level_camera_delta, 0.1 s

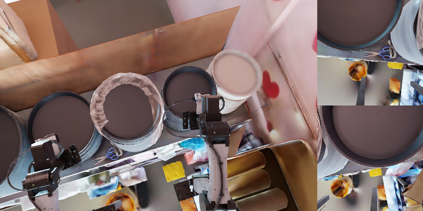R 152 994 234, -12 90 41, 99 7 13, 98. L -366 996 78, -12 92 37, 92 -4 38, 98. Camera 1545, 0 96 27, 100 0 0

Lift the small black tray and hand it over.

R528539517487542509500 L558528522494460487500
